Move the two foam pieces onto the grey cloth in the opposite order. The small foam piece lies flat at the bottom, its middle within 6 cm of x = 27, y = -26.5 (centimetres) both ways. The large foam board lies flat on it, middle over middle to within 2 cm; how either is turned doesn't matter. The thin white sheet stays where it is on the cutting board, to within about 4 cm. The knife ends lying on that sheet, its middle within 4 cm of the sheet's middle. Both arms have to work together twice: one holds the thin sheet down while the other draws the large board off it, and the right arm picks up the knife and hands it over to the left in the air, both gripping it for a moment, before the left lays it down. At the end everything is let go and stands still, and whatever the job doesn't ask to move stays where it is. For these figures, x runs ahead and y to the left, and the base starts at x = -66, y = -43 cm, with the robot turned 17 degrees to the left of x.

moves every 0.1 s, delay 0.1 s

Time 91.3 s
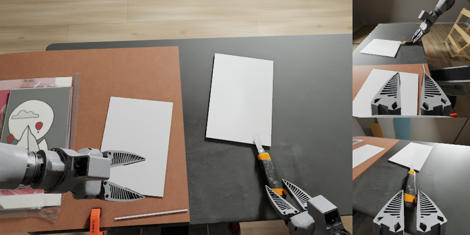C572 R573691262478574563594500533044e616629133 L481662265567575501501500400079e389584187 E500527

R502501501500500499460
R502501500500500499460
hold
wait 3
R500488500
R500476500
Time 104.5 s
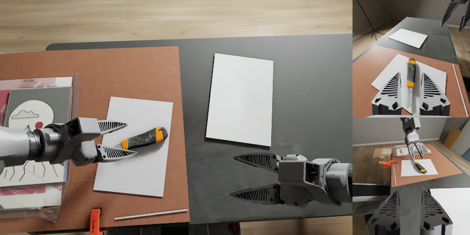C572 R537660265434574512517499599078e616598174 L469672292563574523535499406074e395585193 E500527

L495473499
L499484499
L501492500
L502497500
L502498500
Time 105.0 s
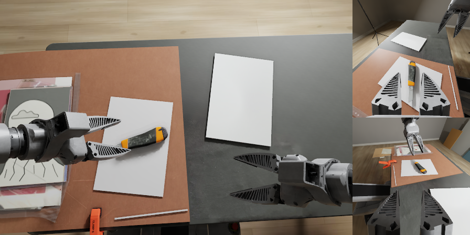C572 R537660265434574512517499599078e616598174 L467665292563574523535500406074e393582191 E500527

L502498500
L502498500
hold
hold
hold
hold
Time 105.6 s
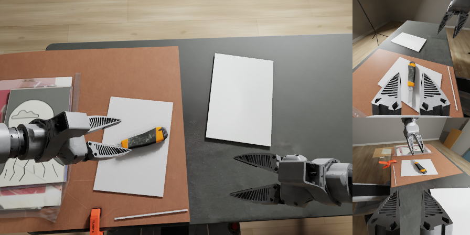C572 R537660265434574512517499599078e616598174 L467665292563574523535500406074e393581191 E500527

hold
hold
hold
hold
hold
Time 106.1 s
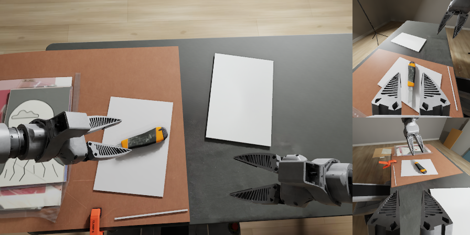C572 R537660265434574512517499599078e616598174 L468665292563574523535500406074e393581191 E500527

hold
hold
hold
hold
hold
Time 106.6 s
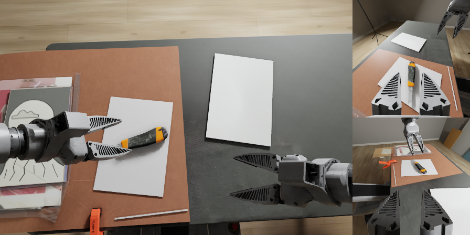C572 R537660265434574512517499599078e616598174 L468665292563574523535500406074e393581191 E500527

done
